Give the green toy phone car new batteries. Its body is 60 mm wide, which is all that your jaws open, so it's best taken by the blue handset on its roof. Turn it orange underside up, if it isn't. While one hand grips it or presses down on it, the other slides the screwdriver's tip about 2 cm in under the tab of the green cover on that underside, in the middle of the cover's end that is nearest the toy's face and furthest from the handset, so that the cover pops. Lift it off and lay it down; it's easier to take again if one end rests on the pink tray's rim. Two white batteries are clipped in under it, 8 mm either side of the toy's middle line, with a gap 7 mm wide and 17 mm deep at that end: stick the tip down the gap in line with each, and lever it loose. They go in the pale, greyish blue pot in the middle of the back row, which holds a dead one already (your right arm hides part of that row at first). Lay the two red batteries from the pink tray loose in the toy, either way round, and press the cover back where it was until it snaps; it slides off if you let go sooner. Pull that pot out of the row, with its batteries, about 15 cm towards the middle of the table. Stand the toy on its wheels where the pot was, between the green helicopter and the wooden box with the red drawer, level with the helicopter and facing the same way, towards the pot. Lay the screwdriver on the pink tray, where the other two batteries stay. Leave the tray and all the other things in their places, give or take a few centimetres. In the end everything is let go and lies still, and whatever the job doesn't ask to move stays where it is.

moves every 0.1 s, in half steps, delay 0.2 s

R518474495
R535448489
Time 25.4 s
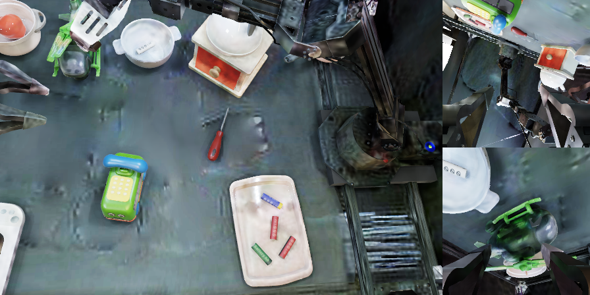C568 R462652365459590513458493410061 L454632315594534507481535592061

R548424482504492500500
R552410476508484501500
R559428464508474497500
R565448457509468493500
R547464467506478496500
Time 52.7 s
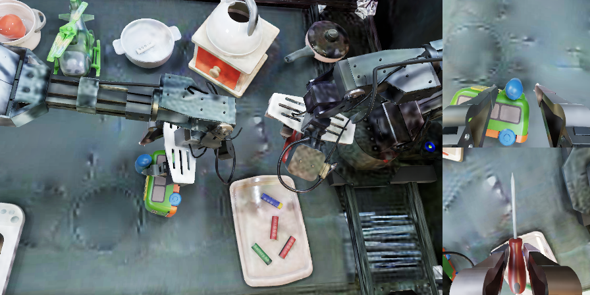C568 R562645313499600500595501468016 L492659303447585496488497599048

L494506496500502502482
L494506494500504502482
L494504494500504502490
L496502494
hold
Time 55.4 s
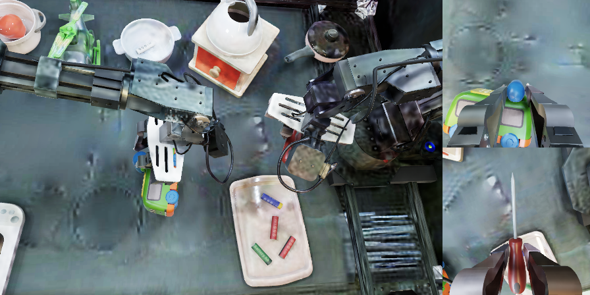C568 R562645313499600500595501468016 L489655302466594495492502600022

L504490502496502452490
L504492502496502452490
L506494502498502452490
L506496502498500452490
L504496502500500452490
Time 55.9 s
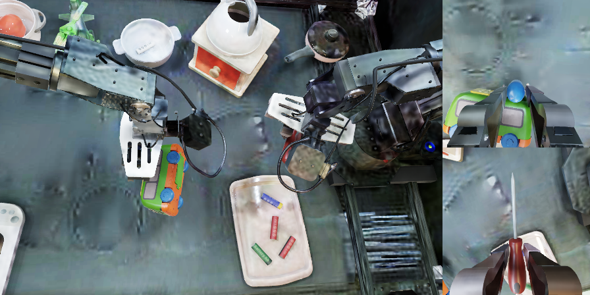C568 R562645313499600500595501468016 L489656302499600493496507600022

L504496502500502452490
L504498502502502452490
L504498502502502452490
L504500500502504452490
L504500500504504452490
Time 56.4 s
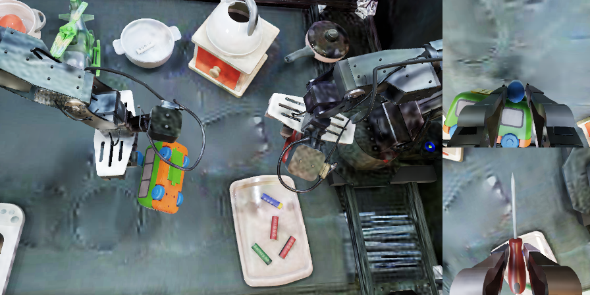C568 R562645313499600500595501468016 L488657303532594494500506600022

L504500498504502452490
L504502496506504452490
R479504484512494503490 L502504496508504452490
R460508471524488506490 L502504496507504454490
R443508456531480510490 L502502496509506455490
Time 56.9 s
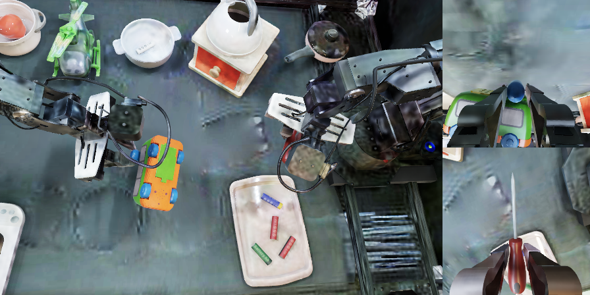C568 R561645313499600502595502467016 L487659304562578497504501600022

R435508453533478517490 L502504496509504455490
R429508453533482521490 L500508498511502455490
R428508450530484524490 L498516500511502457490
R450504466519488517490 L500514498508502473490
R450502466517488519490 L496522500505502480490
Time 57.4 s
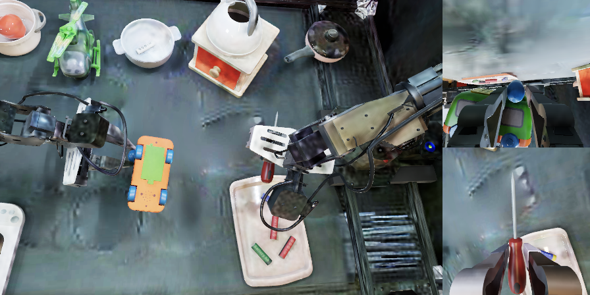C568 R549648303486596525597519482016 L487660304585553499507490599022

R441504463520490524490 L494530500507502483490
R452502466517492519490 L494526498505502486490
R449502460514490523490 L494536498502500494490
R439502457514492529490 L494550498
R449502464512492523490 L494544498
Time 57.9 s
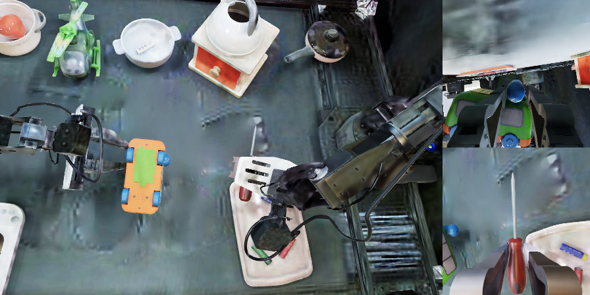C568 R539649296472589535594534491016 L487663305591541500506485599022

R447502460510490525490 L496544500
R437502455510492531490 L498550500
R449500460508492527490 L498544500
R445500456506490527490 L500532498
R437500453506492531490 L502524498
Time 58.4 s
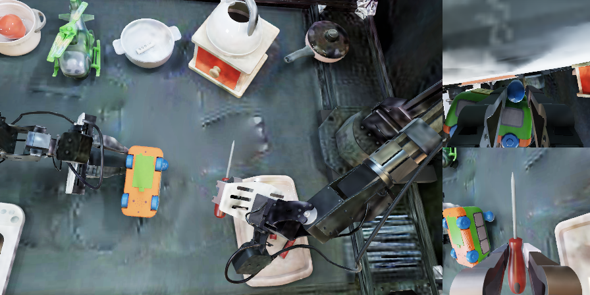C568 R526651287452578540585553499016 L486673305591543501506484599022

R445498460504492528490 L504520498
R443498456502490528490 L504512498
R436498449500490532490 L504508498
R441496455498490528490 L502508498
R441496451498488528490 L502508498
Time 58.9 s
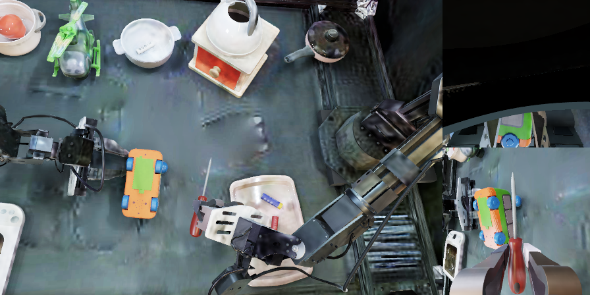C568 R515653279437567539574567503016 L486675305591542501506484599022

R436496449496488532490 L502508498
R447496456496490528490 L502506498
R447496454494488526490 L500506498
R440498447490486527490 L498506498
R445498452490488523490 L498506500
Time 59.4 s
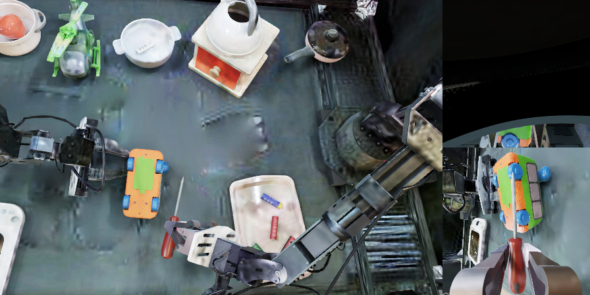C568 R504655271424555533560580505016 L486675304591541501506485599022

R449498460492488521490 L498506500
R452498466493490519490 L496506500
R454498470491492517490 L496506500
R462496477493494516490 L496506500
R467492481493494514490 L498504500
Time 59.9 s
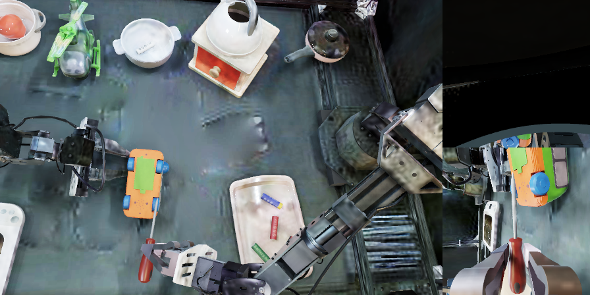C568 R493659261414546523548588504016 L487675304591541501506485599022

R473490486495496512490 L498504500
R476490496495498510490 L498504500
R482494503495498508490 L498504500
R483496507495500508490 L498504500
R485498507496500506490 L498504500
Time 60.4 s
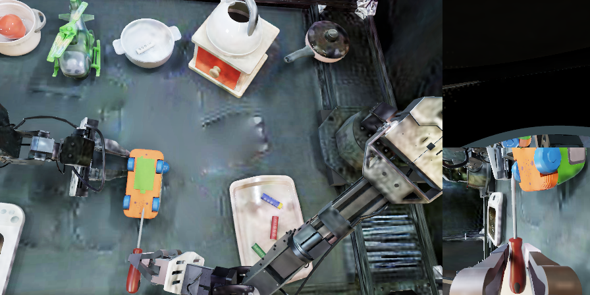C568 R490661259411542519544590503016 L487675304591541501506485599022

R485500507498498506490 L498504500
R488496505 L498504500
R492492505 L498504500
R496490506 L498504500
R496488504 L498504500
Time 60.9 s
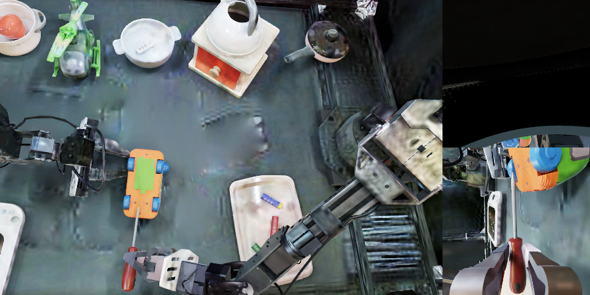C568 R488663259411541518542591503016 L487675304591541501506485599022

R498488504 L498504500
R498490504 L498504500
R498490502 L498504500
R500492504 L498504500
R500494504 L498504500
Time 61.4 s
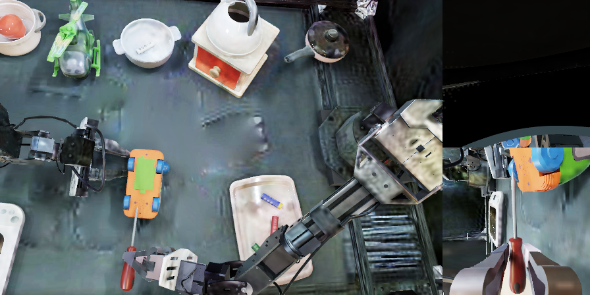C568 R488662259410540518541591502016 L487675304591541501506485599022

R500492502 L498504500
R500492498 L498504500
R500490498 L498504500
R500492498 L498504500
R500494498 L498504500
R500496498 L498504500
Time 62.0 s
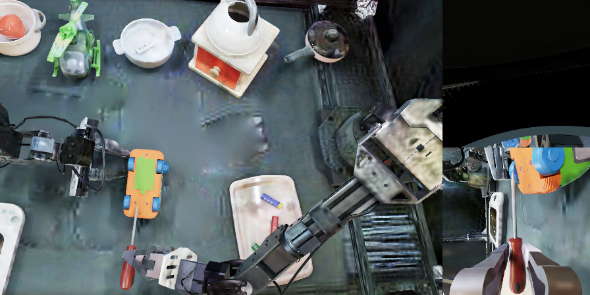C568 R487662260410540518541591502016 L487675304591541501506485599022

L498504500
L498504500
L498504500500500502519
L498504500500502502519
L496502500500500502515
L496504498
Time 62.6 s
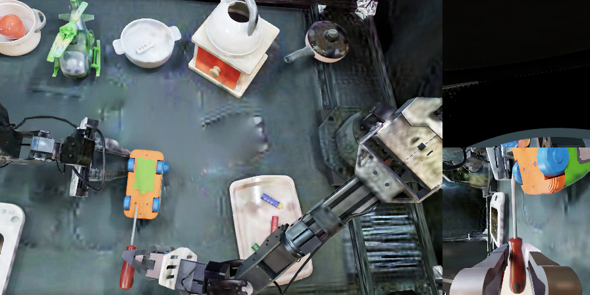C568 R487662260410540518541591502016 L487675305591541501505486599037

L496504498
L496506498
L494506498
L496504498
L496504498
L498504500
L502504502
L504502504504500502500
L506498506
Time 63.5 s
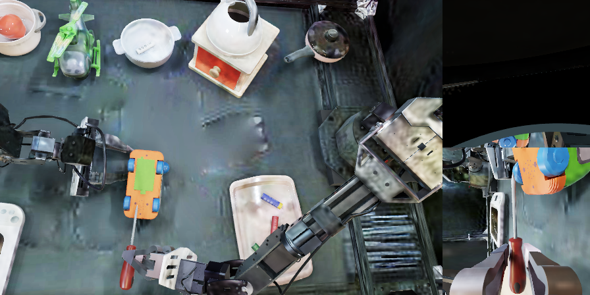C568 R487662260410540518541591502016 L487675304591541501505486599039

L504500506
L502500506
L500500506
L499500508
L499500508504498500485
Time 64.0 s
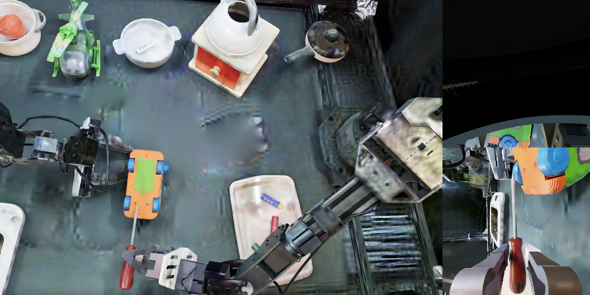C568 R487662260410540518541591502016 L488675304591541501506486599039

L500500506504500500485
L499500508502500500491
L499498510
L499500508
L499498510
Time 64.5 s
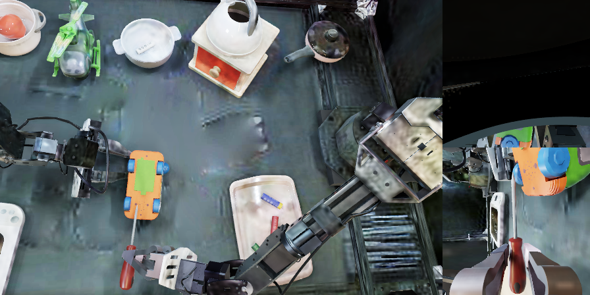C568 R487662260410540518541591502016 L488675304591542500507485599025

L499498508
L500500506500498500476
L500500502500498500476
L500500500500498500479
L498500500500500500479
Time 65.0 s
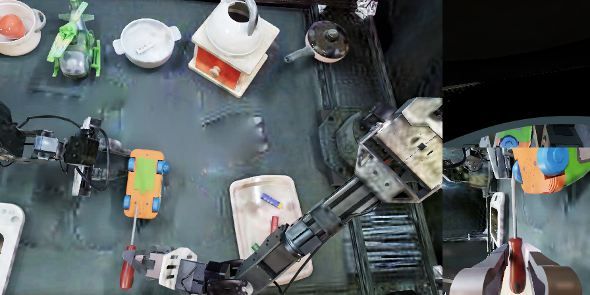C568 R487662260410540518541591502016 L488675305591542501506484599022

L498500498500500500479
L498500498
L498500496
L498498496
hold
L498498496
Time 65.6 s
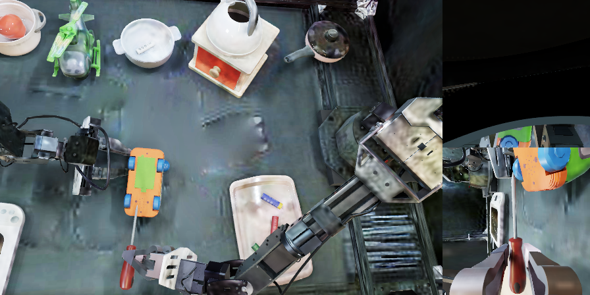C568 R487662260410540518541591502016 L488675305591542502505484599022

hold
R502506504
R505512510
R507514513498498500490
R507516517
R504516520
R504514522
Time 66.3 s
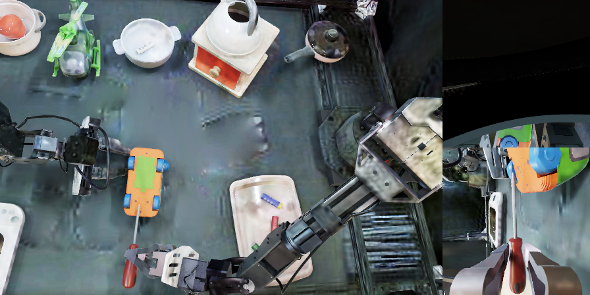C568 R489664261410540516541591502016 L488675305591542502505484599022

R504510520
R502504520
R500504524
R498502524
R498502526
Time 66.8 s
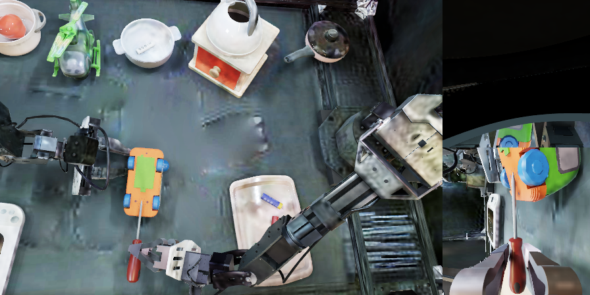C568 R490665263410540515541591503016 L487675305591542502505484599022

R500502528
R500502524
R500502524
R500500526
R500498528
